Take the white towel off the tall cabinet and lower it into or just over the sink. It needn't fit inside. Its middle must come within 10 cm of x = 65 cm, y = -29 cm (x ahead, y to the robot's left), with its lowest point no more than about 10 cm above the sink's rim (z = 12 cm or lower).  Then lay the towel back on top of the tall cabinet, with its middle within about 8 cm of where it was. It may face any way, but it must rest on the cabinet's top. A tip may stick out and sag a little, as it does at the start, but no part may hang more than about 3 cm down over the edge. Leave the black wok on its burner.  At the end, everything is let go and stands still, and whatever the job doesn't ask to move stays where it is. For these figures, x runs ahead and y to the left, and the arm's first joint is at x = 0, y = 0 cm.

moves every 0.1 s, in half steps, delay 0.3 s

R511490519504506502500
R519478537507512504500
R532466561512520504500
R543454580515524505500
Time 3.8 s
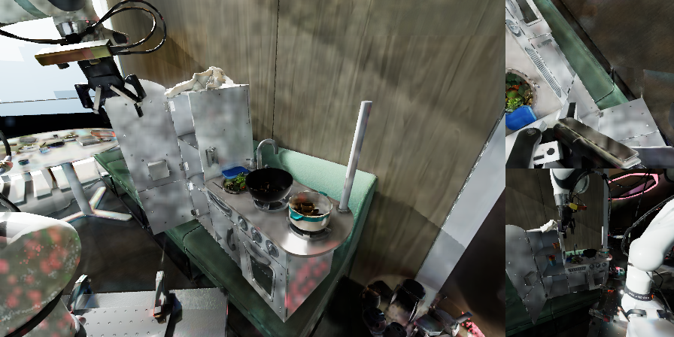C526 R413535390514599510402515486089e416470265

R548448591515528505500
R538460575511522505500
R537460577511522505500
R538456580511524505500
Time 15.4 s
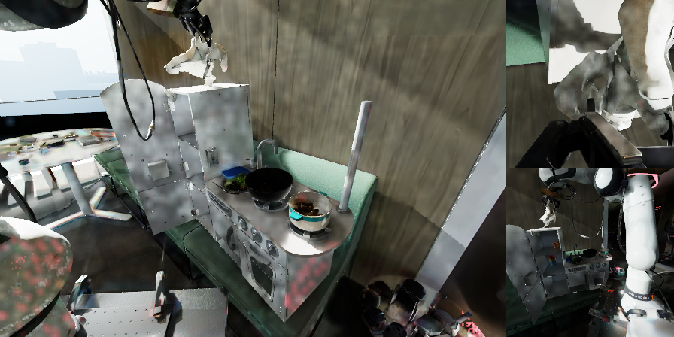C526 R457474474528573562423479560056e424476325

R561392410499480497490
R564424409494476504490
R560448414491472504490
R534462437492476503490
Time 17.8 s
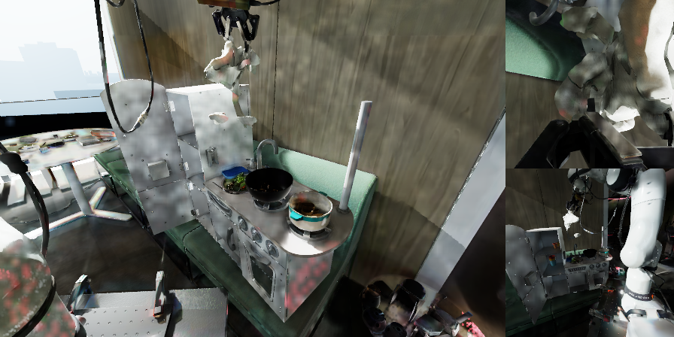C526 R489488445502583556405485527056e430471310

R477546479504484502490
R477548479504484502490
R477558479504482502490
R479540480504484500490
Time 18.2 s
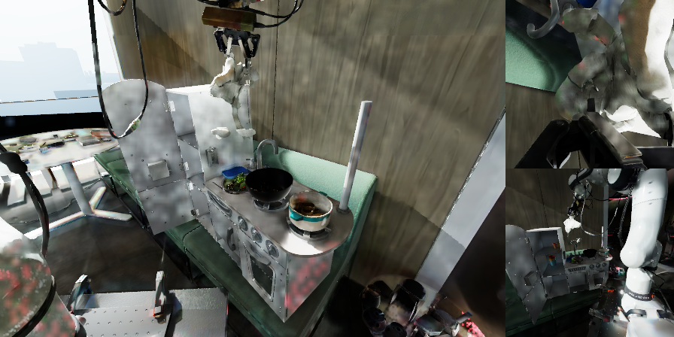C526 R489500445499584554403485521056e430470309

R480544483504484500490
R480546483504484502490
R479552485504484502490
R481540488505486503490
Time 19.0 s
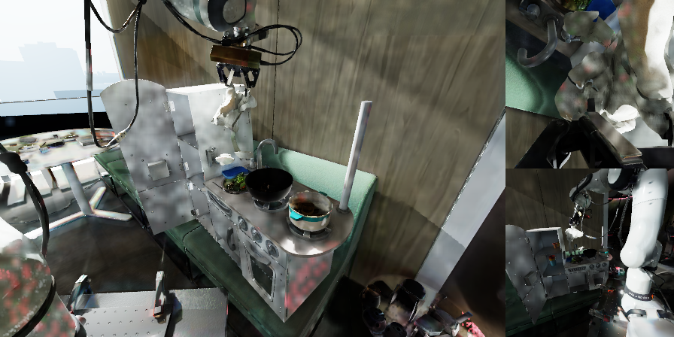C526 R488523443492587549402485511056e430471309

R487508498506492501490
R487502498508492502490
R487496500508492502490
R487494500508492502490
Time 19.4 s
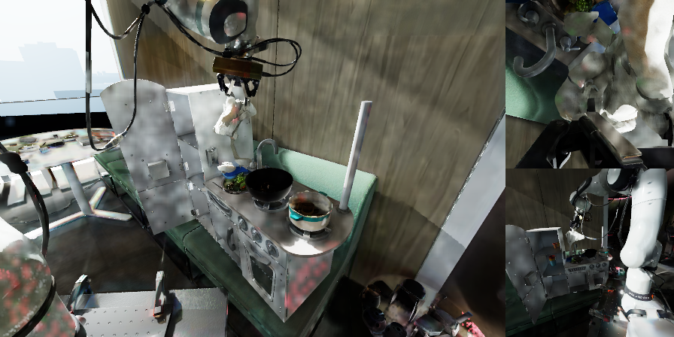C526 R488529442491588547401486508056e430471310

R489494499508494502490
R489494499508494502490
R489490499508494502490
R489484499508494502490
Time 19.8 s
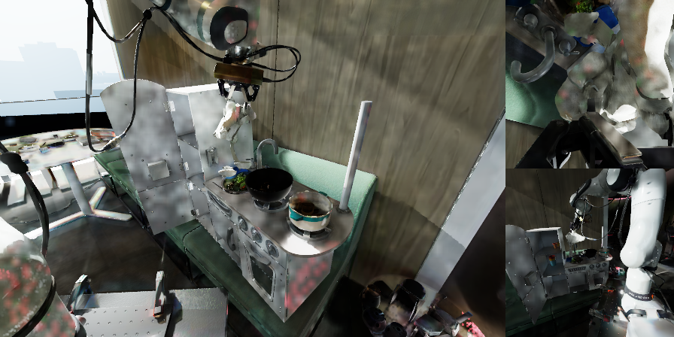C526 R487532442490588546401485506056e430471310

R490478502508496502490
R490476502509496500490
R490474502509496500490
R488474501509496500490
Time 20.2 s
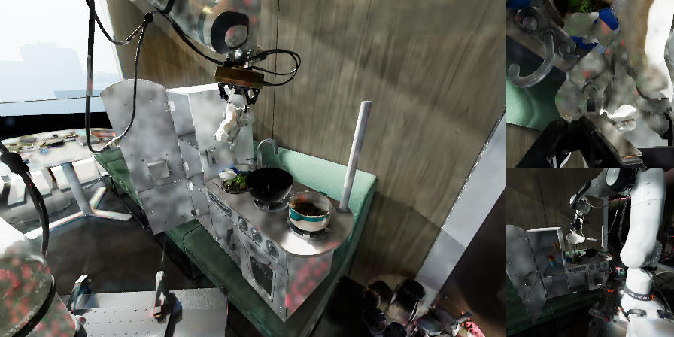C526 R487534442489588546401485505056e431471311

R489476499506496501490
R489480495
R492486494
R492494494
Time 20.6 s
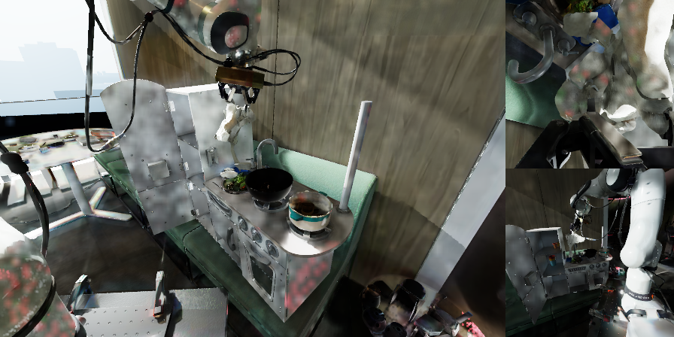C526 R487533443489587548401485504056e430471310

R495502493
R496506496
R496506498
hold
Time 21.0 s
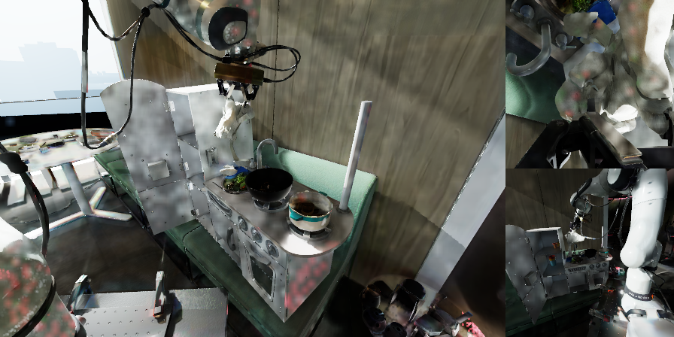C526 R486531442489586549401485503056e430471309

hold
hold
hold
R499476502502502501490
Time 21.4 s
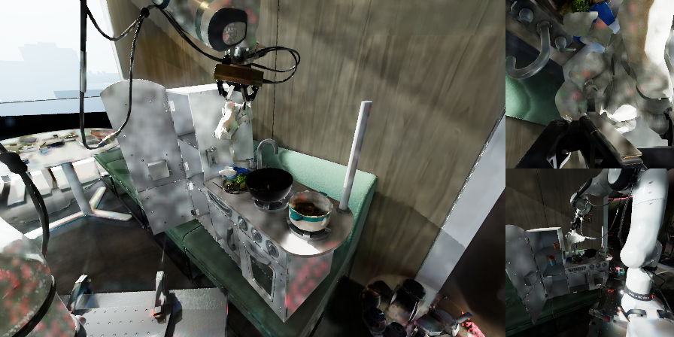C526 R486531442488586549401485503056e430470309

R499452502
R502406501504508500490
R502368501504512500490
R504344502506516501490
R507338499504520500490
R513342497505528498490
R516346499506532496490
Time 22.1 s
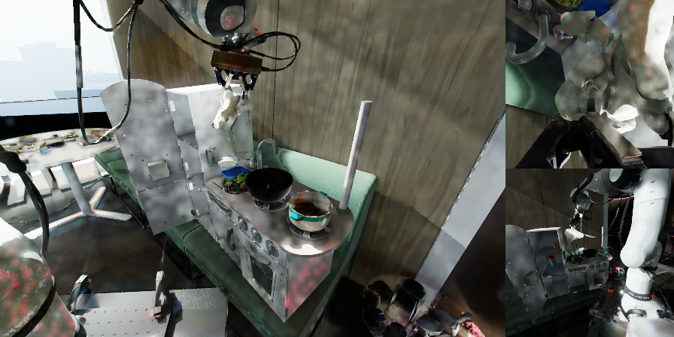C526 R485516443489584554401484505056e428470306

R517350502509536496490
R514350503509538496490
R513350505511538496490
R512350506511540496490
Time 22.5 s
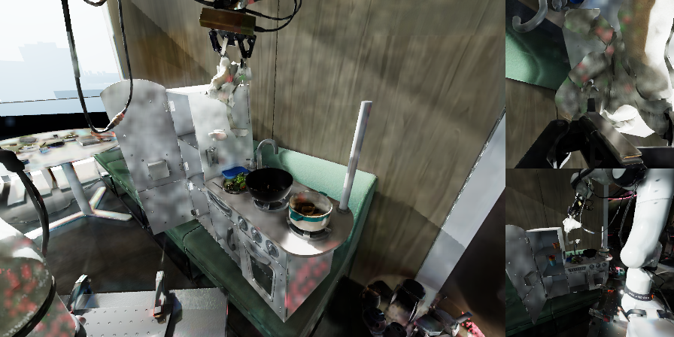C526 R485492442496579561403484515056e427469303

R508350515513542497490
R503350524514546498490
R489358544515544497490
R482368563519542494490
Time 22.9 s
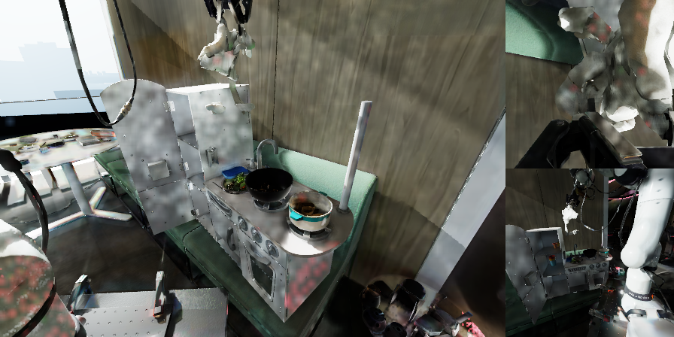C526 R485469442508574567406483530056e426469303

R475402581517532493490
R472430591515524492490
R473448598515518492490
R491464580513514493490
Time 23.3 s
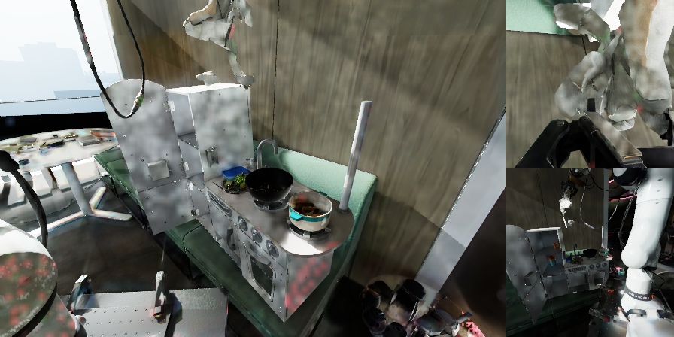C526 R479448446521567571412481544056e426469306

R488472581513512491490
R483478583515512492490
R469482592516512490490
R475484577515510492490
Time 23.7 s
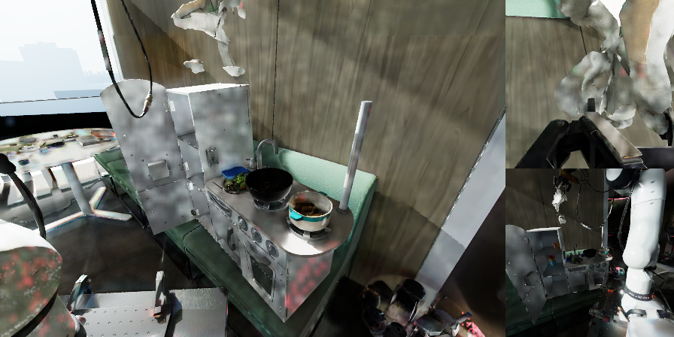C526 R472444456526563573414481547056e426471314

R473490580515510492490
R472494582515510492490
R466498588516510490490
R474496574515510492490
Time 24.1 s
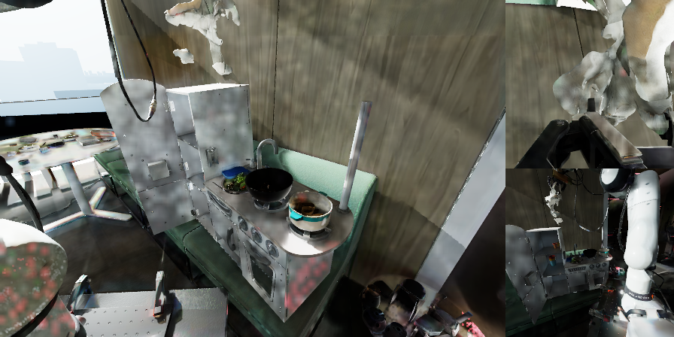C526 R466443465529558576414481547056e425473320

R472504578514508494490
R470510577513508493490
R469512579513506493490
R465524583512506495490
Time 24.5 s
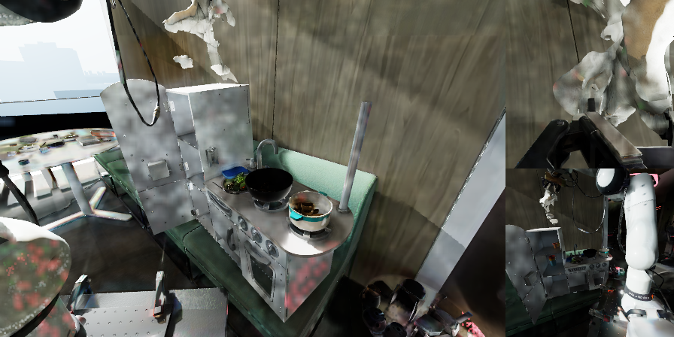C526 R458445475532554578414482548056e424476325

R463532587512504495490
R469530579511504496490
R470534577511504496490
R471538575511504496490
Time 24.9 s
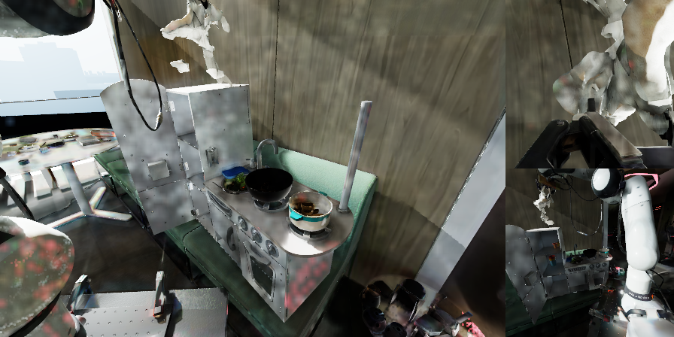C526 R452450483533552579414482547056e423478330

R474534570511504496490
R471538571510504494490
R469540574510504494490
R472536569510504494490
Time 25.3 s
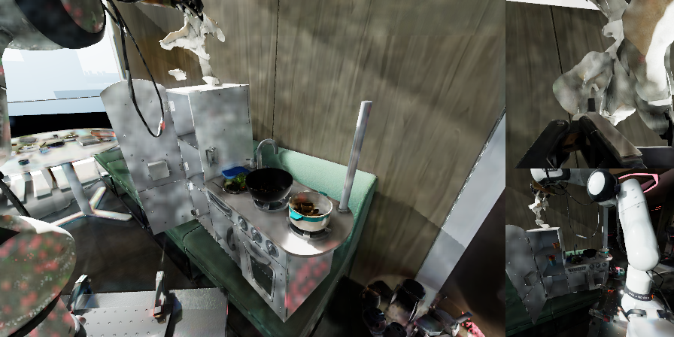C526 R446458492532550580413481546056e422482335

R472544569511504496490
R475552568510506498490
R484542554508506497490
R511538523498512508490
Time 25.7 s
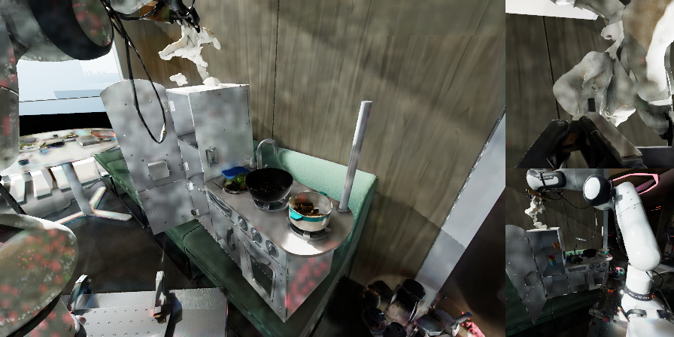C526 R440465499531549581413481545056e420485339

R534532490489518517490
R555530463481524524490
R563532447476526530490
R551522456481520524490
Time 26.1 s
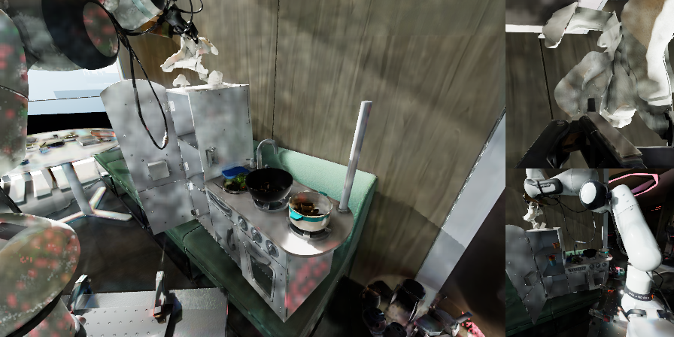C526 R438474503532552579415480548056e420487342

R548530455482514518490
R546542454481508515490
R535542462484504510490
R536554455480500508490
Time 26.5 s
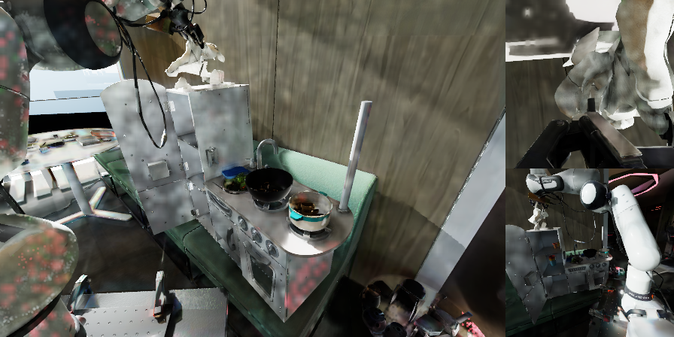C526 R446478496533564570422476558056e421487342

R535566448477496506490
R526558453479496505490
R526560453482498509490
R522558457485500512490
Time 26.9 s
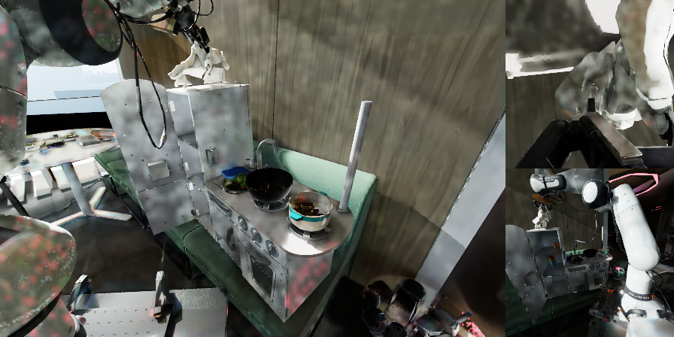C526 R452484491531571564424478561056e423485339

R519558458487502513490
R515544465490502511490
R511538470491502509490
R509532473493502510490
